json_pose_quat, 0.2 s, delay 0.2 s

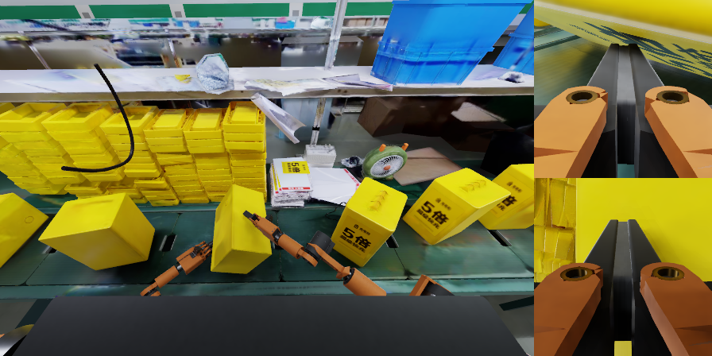R 497 90 262, 69 67 -28, -5 -34 -94, 0. L 482 256 54, 72 -68 -15, -69 -73 -1, 0. Base. Camera 54 -1 921, 71 1 -70, 0 -100 -1
{"right": {"position": [0.497, 0.090, 0.262], "rotation": [0.525, -0.764, 0.233, -0.293], "gripper": 0.000}, "left": {"position": [0.482, 0.256, 0.054], "rotation": [0.237, 0.704, -0.284, 0.606], "gripper": 0.000}, "base": [0.000, 0.000, 0.000]}

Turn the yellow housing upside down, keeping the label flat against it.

{"right": {"position": [0.494, 0.113, 0.263], "rotation": [0.526, -0.764, 0.233, -0.292]}, "left": {"position": [0.481, 0.263, 0.044], "rotation": [0.237, 0.702, -0.284, 0.608]}}
